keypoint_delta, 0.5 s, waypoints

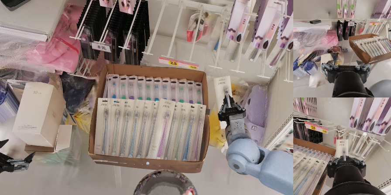R 290 1210 597, 2 47 88, 98 -20 9, 10. L -410 1183 403, 34 60 72, 91 -2 -41, 103. Camera 1950, 0 90 44, 100 0 0

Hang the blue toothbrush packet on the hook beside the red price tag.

R491519521513479511494482509
